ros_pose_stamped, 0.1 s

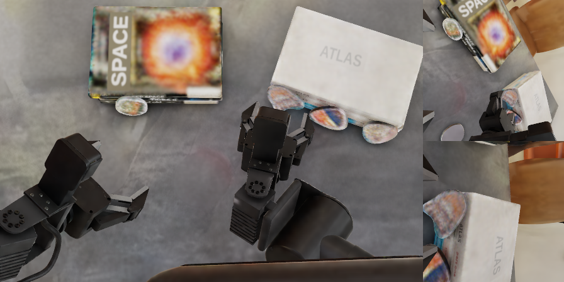R 392 -85 51, 80 -30 -52, -29 -95 11, 76. L 284 163 171, 51 -49 -70, -70 -72 0, 88. Camera 154 38 911, 22 -1 -98, -2 -100 0
right_pose: {position: {x: 0.3924, y: -0.0853, z: 0.0507}, orientation: {x: 0.865, y: -0.101, z: 0.478, w: 0.119}}
right_gripper: {position: 0.0757}
left_pose: {position: {x: 0.2836, y: 0.1631, z: 0.1709}, orientation: {x: 0.856, y: -0.346, z: 0.356, w: 0.145}}
left_gripper: {position: 0.0876}

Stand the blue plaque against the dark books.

right_pose: {position: {x: 0.3622, y: -0.0730, z: 0.0478}, orientation: {x: 0.897, y: -0.037, z: 0.430, w: 0.092}}
right_gripper: {position: 0.0752}
left_gripper: {position: 0.0880}
